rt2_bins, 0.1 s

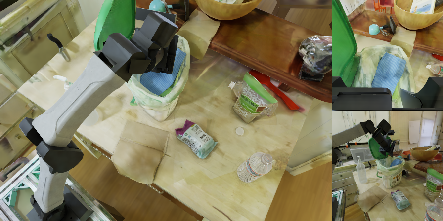R 508 3 277, 68 37 -64, 46 -89 -2, 61. Camera 187 -299 829, 35 29 -89, 65 -76 1

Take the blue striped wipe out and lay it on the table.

0 133 130 124 128 128 123 44
